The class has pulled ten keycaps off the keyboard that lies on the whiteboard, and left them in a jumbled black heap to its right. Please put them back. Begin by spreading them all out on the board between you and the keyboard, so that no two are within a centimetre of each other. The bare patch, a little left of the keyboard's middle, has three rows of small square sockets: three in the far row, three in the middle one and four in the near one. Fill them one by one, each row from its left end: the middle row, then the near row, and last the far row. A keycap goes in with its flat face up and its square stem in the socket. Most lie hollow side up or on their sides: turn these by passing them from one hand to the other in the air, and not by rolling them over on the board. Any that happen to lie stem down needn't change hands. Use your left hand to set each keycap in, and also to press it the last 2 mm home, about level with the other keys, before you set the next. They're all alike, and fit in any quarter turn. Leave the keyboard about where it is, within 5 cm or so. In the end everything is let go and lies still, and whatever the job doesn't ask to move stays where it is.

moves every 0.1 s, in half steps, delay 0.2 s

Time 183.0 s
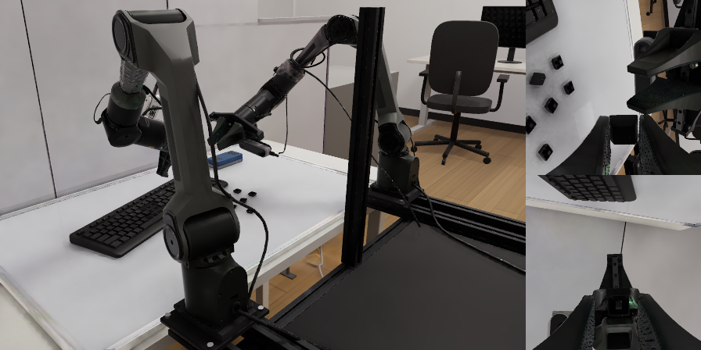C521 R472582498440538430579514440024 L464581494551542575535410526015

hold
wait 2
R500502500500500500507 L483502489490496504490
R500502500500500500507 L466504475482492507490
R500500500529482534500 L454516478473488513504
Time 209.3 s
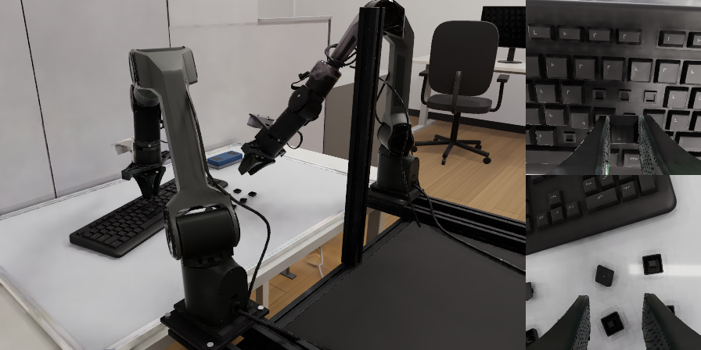C521 R488603516437576517556529577030 L431612486497600499534502594015

R500514514525496502500 L506518508500504503490
R497514511520498503500 L506516508
R497516509518496501500 L504516510
R499516507517496503500 L504516510
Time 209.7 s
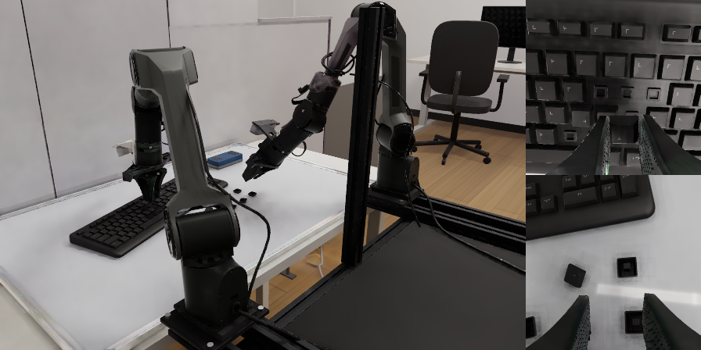C521 R489607518437572529554514583030 L432612485497600498535503594015

R499514507517496503500 L504516510
R497514506517498503500 L504514507
R496510504514498503500 L504510504
R496506504511498503500 L503506503
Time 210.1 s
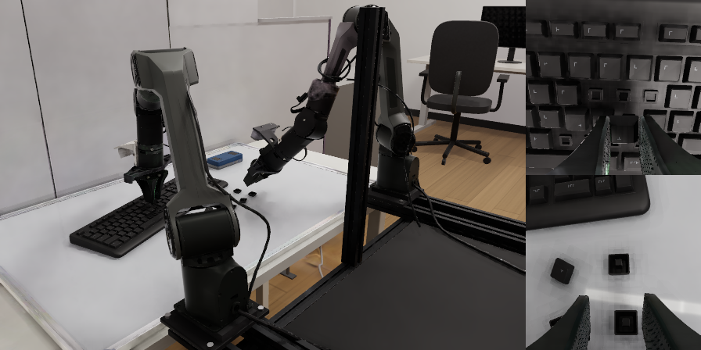C521 R490610519437571532553508584030 L432614486496600499536503593015

R496500504507498504500 L501504504
R496498504506498503500 L500504503
R494498503506500503500 L500504503
R494498503506500503500
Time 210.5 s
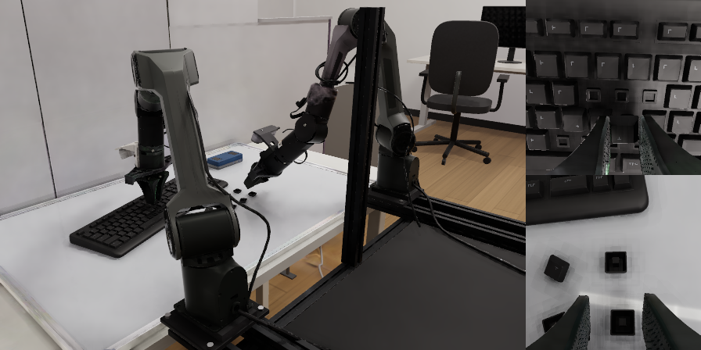C521 R490611519437570534552506585030 L432614486496600499536503593015

R494498503
R497498503
hold
hold
